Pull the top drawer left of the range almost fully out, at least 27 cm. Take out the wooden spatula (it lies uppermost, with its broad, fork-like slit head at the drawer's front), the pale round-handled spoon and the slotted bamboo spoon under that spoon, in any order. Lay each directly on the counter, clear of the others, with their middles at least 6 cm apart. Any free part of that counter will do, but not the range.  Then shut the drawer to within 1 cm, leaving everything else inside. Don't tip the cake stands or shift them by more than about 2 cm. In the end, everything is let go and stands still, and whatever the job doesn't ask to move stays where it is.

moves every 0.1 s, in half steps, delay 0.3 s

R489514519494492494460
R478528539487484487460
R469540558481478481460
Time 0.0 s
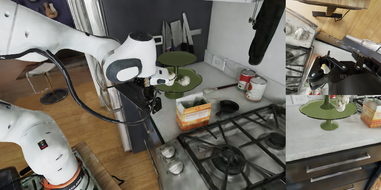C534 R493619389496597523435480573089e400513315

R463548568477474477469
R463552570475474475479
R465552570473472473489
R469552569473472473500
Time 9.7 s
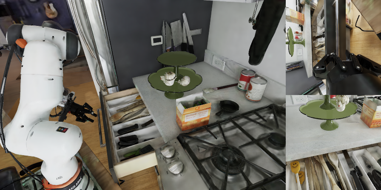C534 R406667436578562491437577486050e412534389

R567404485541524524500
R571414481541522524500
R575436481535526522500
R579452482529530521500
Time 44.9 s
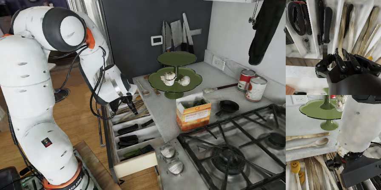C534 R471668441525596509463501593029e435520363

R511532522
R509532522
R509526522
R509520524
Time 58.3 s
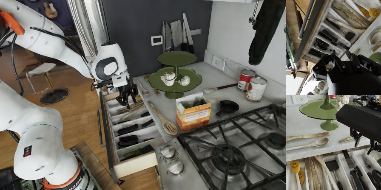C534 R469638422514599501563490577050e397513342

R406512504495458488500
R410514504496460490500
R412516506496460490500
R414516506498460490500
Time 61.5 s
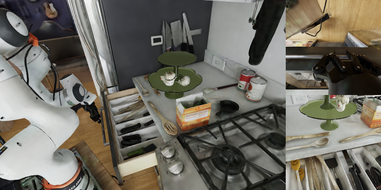C534 R414674439523597507472500596050e388522365

R620504535
R616506535
R612506533
R612506533
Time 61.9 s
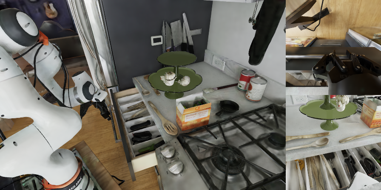C534 R429674443524597507473500596050e393523370

R612506533
R614506535
R614506535
R616506535
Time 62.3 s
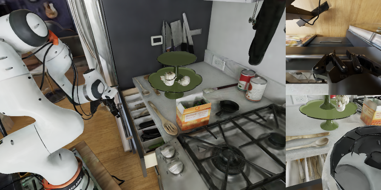C534 R443674447524597507473500596050e399525375

R616506535
R610506533
R599506529e522534543
R585508526e516532539
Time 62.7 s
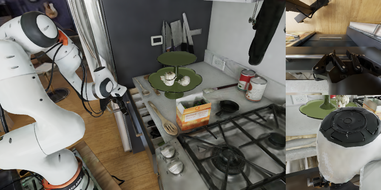C534 R456674451524597507473500596050e404527380

R559508519
R547510514
R537512510
R532512509496496502500
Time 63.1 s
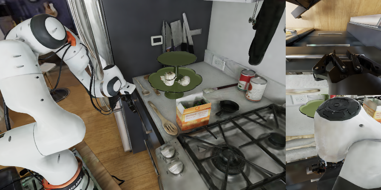C534 R469673455525596508473499596050e409529384

R530512507496496502500
R532510507
R534508506
R536508506
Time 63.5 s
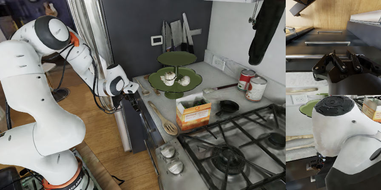C534 R473674457525596509473499596050e410531386

R536508506
R530508505e495518520
R526508503e493518518
R520508501494498500500
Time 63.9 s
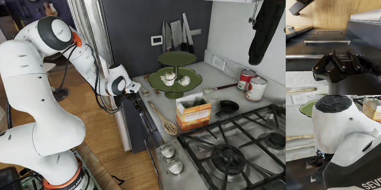C534 R476674458525596509472498596050e412531386

R518508499494498498500
R516506499494498498500
R516506499494498498500
R516504499
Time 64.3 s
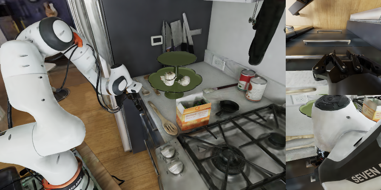C534 R477674458524597509473498596050e412532387

R516502499
R516502499
R514500499
R514500499
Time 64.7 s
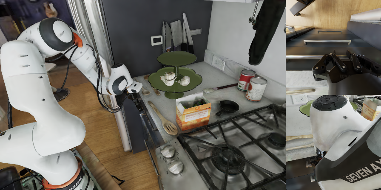C534 R477675458524597507472499596050e412533388

R514498499
R514498499
R514498499
R496482494502500498539
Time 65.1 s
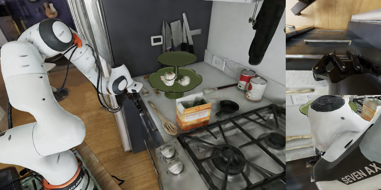C534 R477675458524597507472501596050e411534388

R475468487502500498539
R455442482502500498536
R439420475502500500526
R422394466502502502517
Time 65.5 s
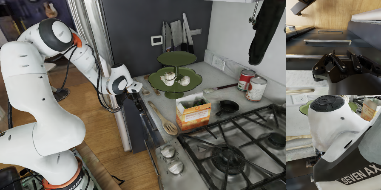C534 R477675458525597506471501596058e410533388

R404382456500502508507
R396386451501504512500
R393398445501504514500e537412346
R412442448499504516500e543438384
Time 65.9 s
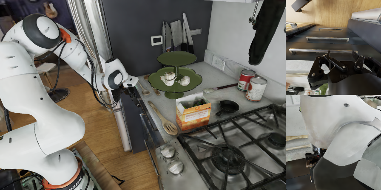C534 R475663459530595507470502595089e404528381

R430484451499502516500
R448514458497502514500
R462526464496502510500
R468528467494502508500
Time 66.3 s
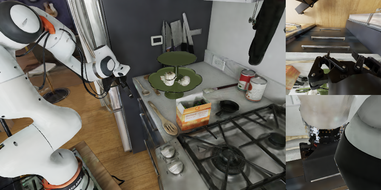C534 R466645457530595509471500596089e403518365

R469526471494502506500
R469524473496502506500
R471520479
R479514487
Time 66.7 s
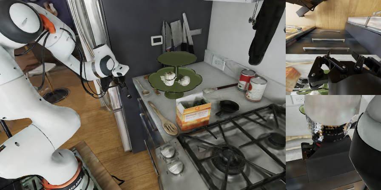C534 R464644455527596509471499596089e405517362

R490506494
hold
R500498504
R504498504
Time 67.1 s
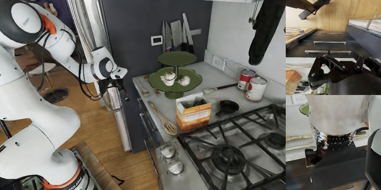C534 R460647452525596507472501596089e406516361

R506498502
R506500502
R506500502
R506500502
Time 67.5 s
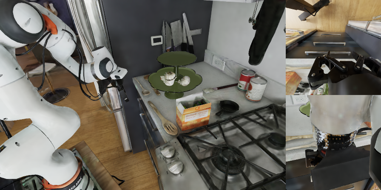C534 R460647452524597507472500596089e408516360

R506500502
R506500502
R504500502
R504500504
R502500504
R502500504
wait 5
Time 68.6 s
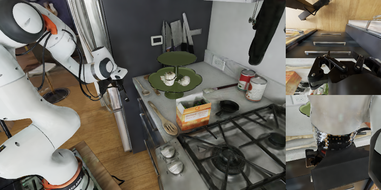C534 R460647452525597507472500596089e407516360

hold
hold
hold
hold
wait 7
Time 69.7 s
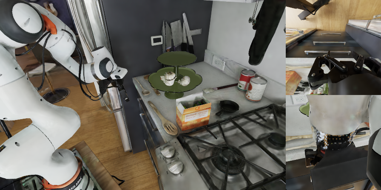C534 R460647453525596507472500596089e407516361

hold
hold
hold
hold
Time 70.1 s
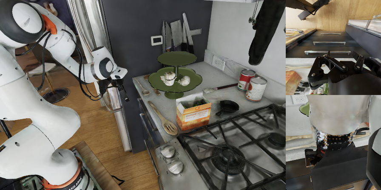C534 R460647453525597508472500596089e407516361

done
